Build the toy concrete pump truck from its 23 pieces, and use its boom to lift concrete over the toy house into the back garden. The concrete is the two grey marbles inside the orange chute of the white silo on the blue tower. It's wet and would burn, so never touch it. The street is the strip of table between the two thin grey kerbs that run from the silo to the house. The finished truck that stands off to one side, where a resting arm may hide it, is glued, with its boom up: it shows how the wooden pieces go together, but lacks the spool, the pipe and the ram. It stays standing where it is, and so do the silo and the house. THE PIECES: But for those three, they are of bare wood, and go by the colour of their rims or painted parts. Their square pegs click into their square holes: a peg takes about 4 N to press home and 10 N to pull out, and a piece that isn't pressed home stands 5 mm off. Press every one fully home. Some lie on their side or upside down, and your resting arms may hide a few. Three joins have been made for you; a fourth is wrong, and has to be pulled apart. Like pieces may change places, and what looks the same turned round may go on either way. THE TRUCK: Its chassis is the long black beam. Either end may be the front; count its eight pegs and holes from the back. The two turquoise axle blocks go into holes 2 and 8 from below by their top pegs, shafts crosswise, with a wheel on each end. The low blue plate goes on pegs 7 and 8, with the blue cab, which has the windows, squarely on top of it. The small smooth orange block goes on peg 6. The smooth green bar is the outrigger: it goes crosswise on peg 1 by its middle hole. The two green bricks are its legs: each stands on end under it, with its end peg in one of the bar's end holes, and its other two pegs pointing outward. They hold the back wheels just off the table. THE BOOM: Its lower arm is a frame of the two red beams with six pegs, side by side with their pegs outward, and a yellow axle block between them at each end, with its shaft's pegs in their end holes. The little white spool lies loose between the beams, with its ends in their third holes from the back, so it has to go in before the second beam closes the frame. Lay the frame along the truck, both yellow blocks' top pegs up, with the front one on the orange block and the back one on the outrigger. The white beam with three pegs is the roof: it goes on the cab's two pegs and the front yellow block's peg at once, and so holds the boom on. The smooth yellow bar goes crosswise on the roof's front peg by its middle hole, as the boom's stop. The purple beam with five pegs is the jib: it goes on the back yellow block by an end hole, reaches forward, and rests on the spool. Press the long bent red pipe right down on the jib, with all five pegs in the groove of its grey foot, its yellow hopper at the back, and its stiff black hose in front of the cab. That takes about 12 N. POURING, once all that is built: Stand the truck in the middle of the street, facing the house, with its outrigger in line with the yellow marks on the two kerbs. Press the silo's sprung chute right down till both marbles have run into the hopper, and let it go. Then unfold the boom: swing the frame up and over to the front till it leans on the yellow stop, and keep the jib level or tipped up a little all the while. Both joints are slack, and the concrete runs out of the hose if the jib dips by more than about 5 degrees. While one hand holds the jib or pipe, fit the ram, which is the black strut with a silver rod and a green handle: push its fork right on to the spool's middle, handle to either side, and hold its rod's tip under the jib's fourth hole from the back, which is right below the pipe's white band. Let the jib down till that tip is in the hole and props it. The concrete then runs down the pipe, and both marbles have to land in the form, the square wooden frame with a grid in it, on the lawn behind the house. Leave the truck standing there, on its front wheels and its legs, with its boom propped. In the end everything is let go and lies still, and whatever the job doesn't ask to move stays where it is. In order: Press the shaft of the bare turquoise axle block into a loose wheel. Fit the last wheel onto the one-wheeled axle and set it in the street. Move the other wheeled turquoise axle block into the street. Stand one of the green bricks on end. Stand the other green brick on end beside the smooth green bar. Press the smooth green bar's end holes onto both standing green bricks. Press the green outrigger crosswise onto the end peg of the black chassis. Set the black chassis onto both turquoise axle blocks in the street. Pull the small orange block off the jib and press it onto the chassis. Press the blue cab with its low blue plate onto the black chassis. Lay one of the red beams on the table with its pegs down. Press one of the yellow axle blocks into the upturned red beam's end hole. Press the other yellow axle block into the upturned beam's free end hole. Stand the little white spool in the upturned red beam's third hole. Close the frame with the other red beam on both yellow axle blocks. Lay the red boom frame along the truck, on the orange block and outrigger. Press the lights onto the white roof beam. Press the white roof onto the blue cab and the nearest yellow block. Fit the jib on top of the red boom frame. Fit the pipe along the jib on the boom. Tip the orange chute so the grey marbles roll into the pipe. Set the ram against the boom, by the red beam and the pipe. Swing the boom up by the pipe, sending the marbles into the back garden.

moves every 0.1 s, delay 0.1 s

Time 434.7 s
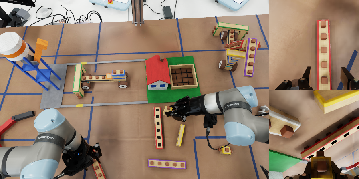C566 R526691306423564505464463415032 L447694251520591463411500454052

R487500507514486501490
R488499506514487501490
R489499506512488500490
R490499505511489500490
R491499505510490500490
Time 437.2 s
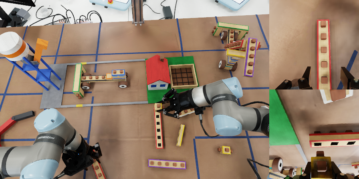C566 R516691310422563500499498400032 L447694251520591463411500454052

hold
hold
hold
hold
hold
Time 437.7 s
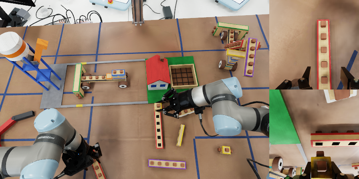C566 R515691311422563500500500400032 L447694251520591463411500454052

R500502500
R500503499
R500506499
R500507499
R500508499
R500508499
R500507499
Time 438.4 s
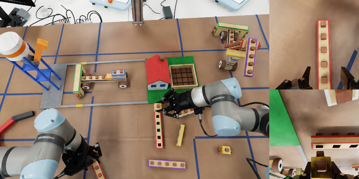C566 R515692311422563500500500400032 L447694251520591463411500454052

R500506499
R500505499
R500505499
R500505499
R500505499
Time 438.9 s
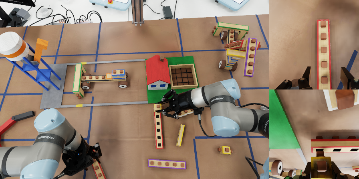C566 R515694311422563500500500400032 L447694251520591463411500454052

R500504499
R500504499
R500504499
R500504499
R500504499
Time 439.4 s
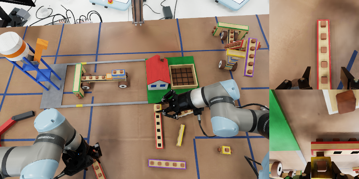C566 R515695311422563500500500400032 L447694251520591463411500454052

R500504499
R500504499
R500504499
R500504499
R500504499
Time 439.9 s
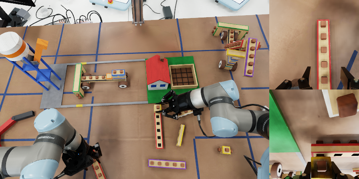C566 R515696311422563500500500400032 L447694251520591463411500454052

R500504499
R500504499
R500503499
R500502499
hold
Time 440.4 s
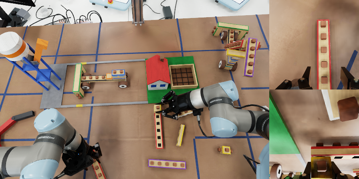C566 R515697311422563500500500400032 L447694251520591463411500454052

hold
hold
hold
hold
R500501500
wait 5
R500500500
hold
hold
hold
R500500500500500500516
R500500500500500500516
R500500500500500500516
R500500500500500500516
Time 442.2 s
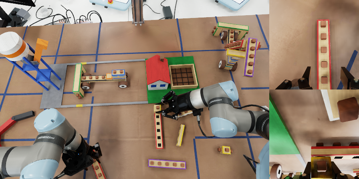C566 R515697311422563500500500400033 L447694251520591463411500454052

R500500500500500500513
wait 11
R504497500
R508494500
R517487500
R525481500500500499500
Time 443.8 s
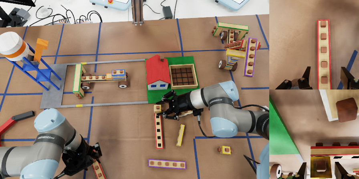C566 R516697310422563500500500400047 L447694251520591463411500454052

R527482497500500496500
R527485495500501494500
R526489493500501491500
R523492492500501491500
R522496489499501489500
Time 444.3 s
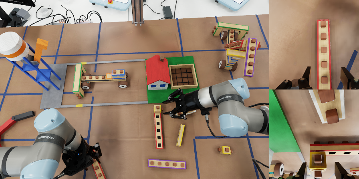C566 R523692309425566500499500400047 L447694251520591463411500454052

R521498487499501488500
R521500486499501487500
R521501485499501486500
R517501487499501488500
R517501487499501487500
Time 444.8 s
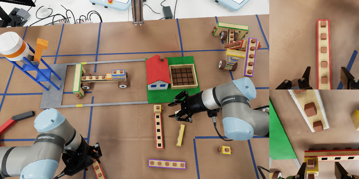C566 R530692306434575500498499400047 L447694251520591463411500454052

R517501486500501487500
R518501485500501486500
R519502485500501486500
R517501487500501488500
R517501487499501488500
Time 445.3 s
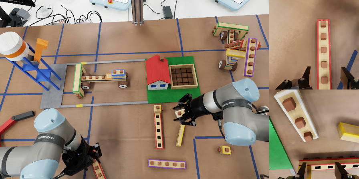C566 R535692301445583500497498400047 L447694251520591463411500454052

R518501487499501487500
R519501486499501486500
R519502485499501485500
R517501486499501487500
R517501486499501487500
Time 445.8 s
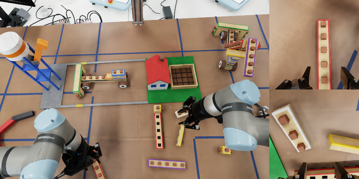C566 R540693297457590500496498400047 L447694251520591463411500454052

R517501486499501487500
R518501485499501487500
R519501484499501486500
R517501486500501488500
R517501486500501487500
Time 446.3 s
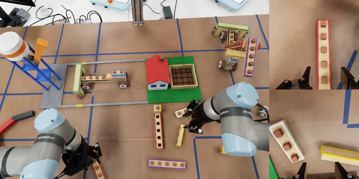C566 R545693293470595499494497400047 L447694251520591463411500454052

R518501486500501487500
R519501486499501486500
R520501485499501486500
R517501487499501488500
R517501487499501488500
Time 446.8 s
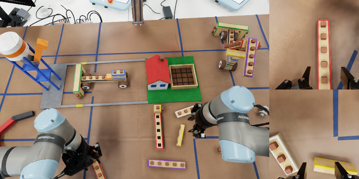C566 R551694289483599498493497400047 L447694251520591463411500454052

R517501486499501487500
R518501485499501486500
R520501485499501485500
R517501487500501488500
R517501487500501487500
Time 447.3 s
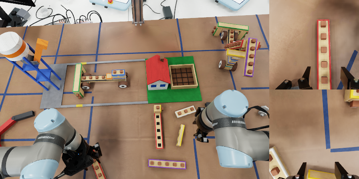C566 R556694285497600497491497400047 L447694251520591463411500454052

R518501486500501487500
R519501485499501486500
R520501485499501486500
R517500487499501488500
R517500486499501488500
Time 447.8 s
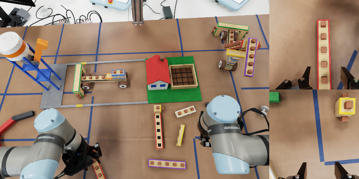C566 R562694281511599496490497401047 L447694251520591463411500454052

R517500486499501487500
R519501485499501486500
R520501485499501485500
R517501487500501487500
R517501487499501488500
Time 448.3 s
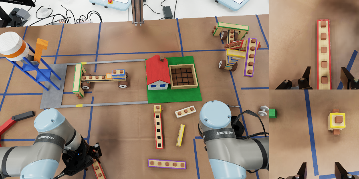C566 R567694276524597495488498401047 L447694251520591463411500454052

R516501487499501488500
R516501487499500488500
R516501487499500488500
R515501487499500489500
R514501489499501490500
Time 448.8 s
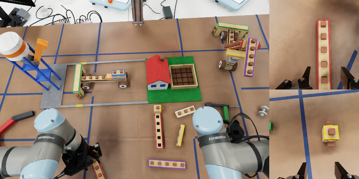C566 R572694273536593494488498401047 L447694251520591463411500454052

R513500490500501491500
R511500491500501492500
R510500491500500493500
R509501492499500493500
R508501492499500494500
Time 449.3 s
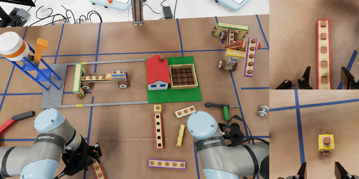C566 R575694270545589493487499401047 L447694251520591463411500454052

R508501493499500494500
R507501494499500495500
R506500494500500495500
R506500495500501496500
R505500495500501496500
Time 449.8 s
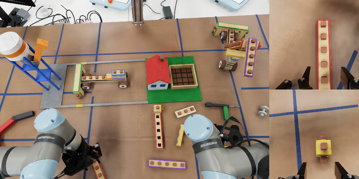C566 R578695268550586493487499401047 L447694251520591463411500454052

R505500496500501497500
R504501496499500497500
R504501496499500497500
R503501497
R503501497
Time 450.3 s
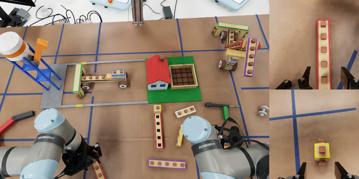C566 R579695267553585492486500401047 L447694251520591463411500454052

R503500497500500498500
R503500497
R503500497500500497500
R503500497
R504500497
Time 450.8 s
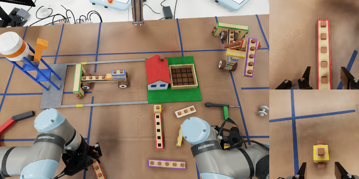C566 R580695266554584492486500401047 L447694251520591463411500454052

R504501496499500497500
R503501497
R502501497
R501500498
hold
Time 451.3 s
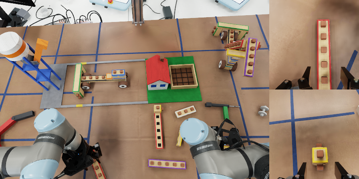C566 R581695266556582492486500401047 L447694251520591463411500454052

hold
hold
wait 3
R502503500
R503505500
R506509500
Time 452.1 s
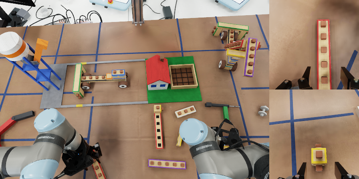C566 R581695265557582491486499401047 L447694251520591463411500454052

R508511499
R509512499
R509512499
R509512498
R508511498
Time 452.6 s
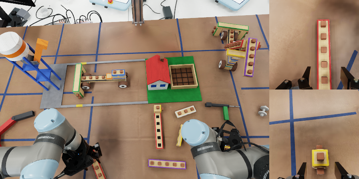C566 R583698265557582492486499401047 L447694251520591463411500454052

R507510498
R507509498
R506509499
R506508499
R505507499
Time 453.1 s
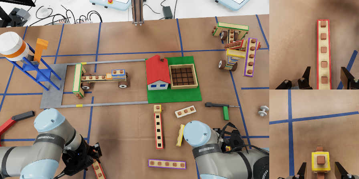C566 R585701265557582492486499401047 L447694251520591463411500454052

R504506499
R504505499
R504505499
R504505499
R503504499
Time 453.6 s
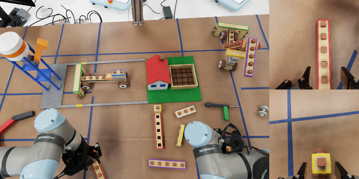C566 R586702265557582492486499401047 L447694251520591463411500454052

R503504499
R503504499
R503504499
R503504499
R503504499
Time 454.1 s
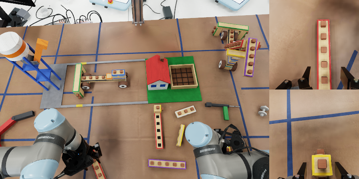C566 R587703265557582492486499401047 L447694251520591463411500454052

R503504499
R503504499
R503504498
R503504498
R502503499
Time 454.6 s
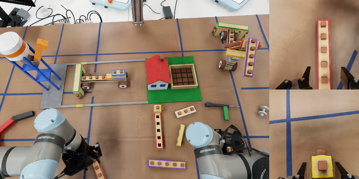C566 R587704265557582492486499401047 L447694251520591463411500454052

R502502499
hold
hold
hold
R501500499501500500460
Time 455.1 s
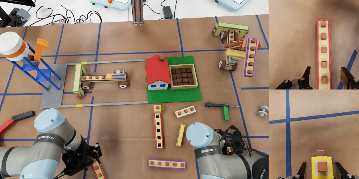C566 R588705265557582491486499401047 L447694251520591463411500454052

R500500499501500500460
R500500500501500500460
hold
R500500500500500500466
R500500500500500500468
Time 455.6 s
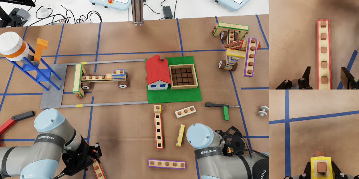C566 R588705264557582492486500401032 L447694251520591463411500454052

R500500500500500500468
R500500500500500500468
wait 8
R500494500
R500489500
R496480501500499502490
R493473501500499504490
R487475502500499508490
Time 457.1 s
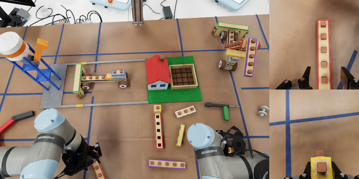C566 R588703264557582492486500401032 L447694251520591463411500454052

R483479502500499511490
R479483502500499513490
R479487502501499514490
R477490502501499514490
R477491502501499515490
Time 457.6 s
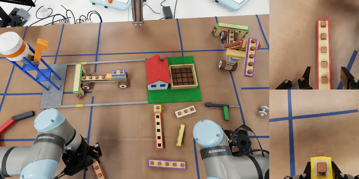C566 R583697265547588493487499401032 L447694251520591463411500454052

R476492502501499515490
R475493502501499516490
R480494502501499513490
R480494502501499513490
R479494502501499513490
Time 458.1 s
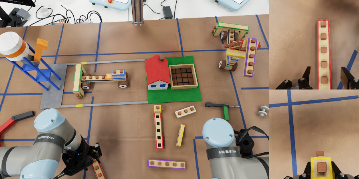C566 R576695265534594494488498401032 L447694251520591463411500454052

R478494502500499514490
R476494502500499515490
R481495502500499512490
R480495502501499512490
R479496502501499513490
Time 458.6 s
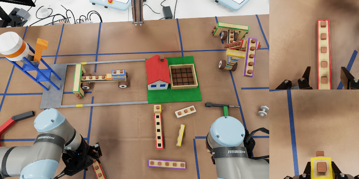C566 R570693266520598495490497401032 L447694251520591463411500454052

R477496503501499514490
R475496503501499515490
R480497502501499512490
R479498502501499513490
R479498502501499513490
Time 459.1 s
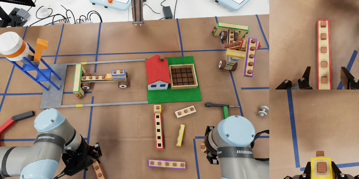C566 R563692266507600497491497400032 L447694251520591463411500454052

R477499502500499514490
R475500501500499515490
R480500501500499513490
R479500501500499513490
R479500501501499513490
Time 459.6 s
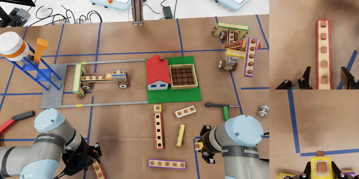C566 R557692267493600497492497400032 L447694251520591463411500454052

R477500501501499514490
R475500501501499515490
R479500501501499512490
R479500501500499513490
R478500501500499513490
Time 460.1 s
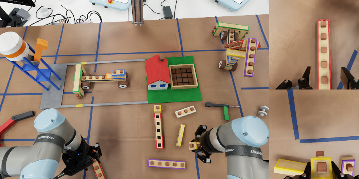C566 R550692268479598498494497400032 L447694251520591463411500454052

R477500501500499514490
R475500501500499515490
R479500501500499513490
R479499501501499513490
R478499501501499513490
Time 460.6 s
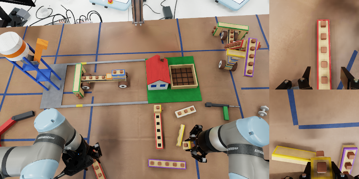C566 R544692268466594499495497400032 L447694251520591463411500454052

R477499501501499514490
R475500501501499515490
R480500501500499513490
R479500501500499513490
R479499502500499513490
